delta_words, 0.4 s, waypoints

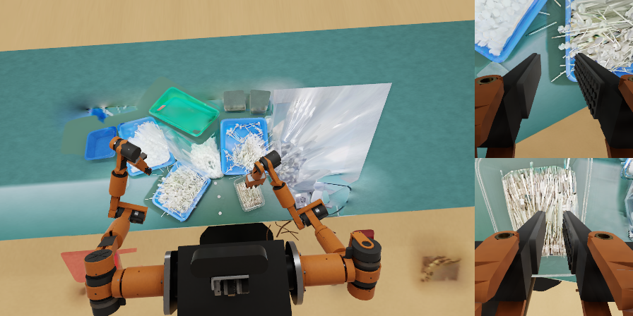R 61 1333 290, -3 100 -1, 97 3 24, 16. L -449 1219 341, -1 100 -4, 86 -1 -52, 32. Camera 1447, -1 95 31, 100 1 0

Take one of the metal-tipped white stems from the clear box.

R left 45 down 5 near 16 tipaway 1 ccw 2 tipright 2 L right 0 open 2
